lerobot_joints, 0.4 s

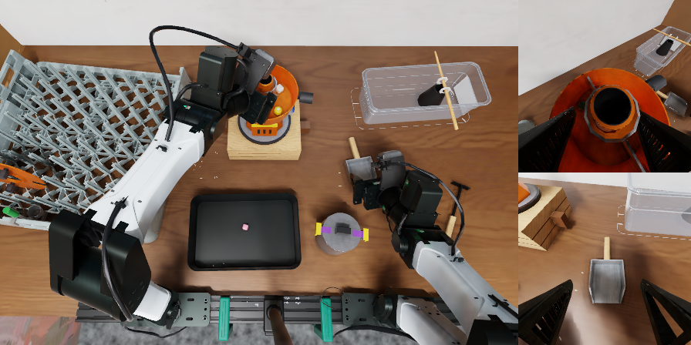R joints -2 70 17 14 -12 -9, 313 -236 69, 77 16 -62, 20 -98 0, 89. L joints -21 100 79 -17 15 11, 459 37 213, 63 -49 -60, -62 -79 0, 73. Camera 64 35 789, 33 1 -94, 1 -100 0
{"right_j1.pos": -1.8, "right_j2.pos": 70.3, "right_j3.pos": 17.1, "right_j4.pos": 14.0, "right_j5.pos": -11.7, "right_j6.pos": -9.2, "right_grip.pos": 99, "left_j1.pos": -21.2, "left_j2.pos": 99.9, "left_j3.pos": 78.7, "left_j4.pos": -16.5, "left_j5.pos": 14.5, "left_j6.pos": 10.5, "left_grip.pos": 81}

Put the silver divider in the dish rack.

{"right_j1.pos": -1.8, "right_j2.pos": 70.3, "right_j3.pos": 17.1, "right_j4.pos": 14.0, "right_j5.pos": -11.7, "right_j6.pos": -9.2, "right_grip.pos": 100, "left_j1.pos": -21.6, "left_j2.pos": 100.0, "left_j3.pos": 81.1, "left_j4.pos": -17.2, "left_j5.pos": 14.7, "left_j6.pos": 9.5, "left_grip.pos": 82}
